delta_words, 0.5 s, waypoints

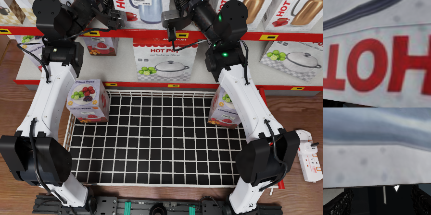R 44 361 515, -61 -27 74, 0 -94 -34, 63. L -128 358 523, 59 -25 77, -4 94 33, 62. Camera 864, 1 91 41, 100 -1 0

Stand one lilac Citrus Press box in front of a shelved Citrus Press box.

R right 35 down 22 near 41 tipnear 4 cw 5 tipleft 1 close 1 L left 32 down 20 near 38 tipnear 4 ccw 2 tipright 1 open 1
